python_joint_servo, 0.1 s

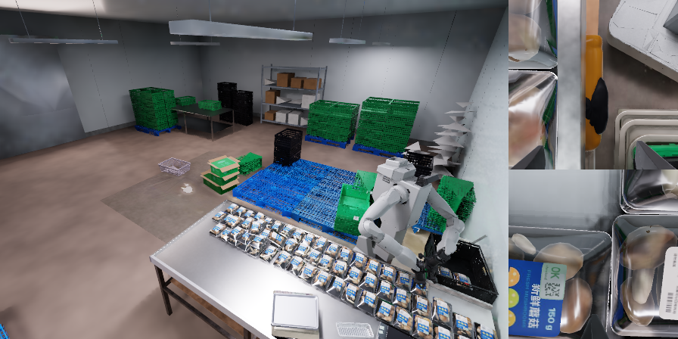R joints -51 -76 85 108 -77 -40 -6, 485 -347 106, 31 21 -93, 50 -86 -2, 0. L joints 53 16 -84 -89 -13 9 80, 393 -169 111, -32 -20 -93, -48 87 -2, 53. Torso joints -222. Base. Camera 959 -2043 1727, -79 42 -45, 47 88 0
right.servo_j([-0.897, -1.333, 1.488, 1.888, -1.350, -0.693, -0.110])
right.gripper.move(0.000)
left.servo_j([0.921, 0.273, -1.462, -1.559, -0.226, 0.156, 1.390])
left.gripper.move(0.053)
torso.move(-0.222)
base.move(0.000, 0.000, 0.000)

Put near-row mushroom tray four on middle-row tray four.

right.servo_j([-0.895, -1.331, 1.492, 1.863, -1.349, -0.673, -0.108])
left.servo_j([0.917, 0.273, -1.462, -1.540, -0.227, 0.147, 1.370])
left.gripper.move(0.054)
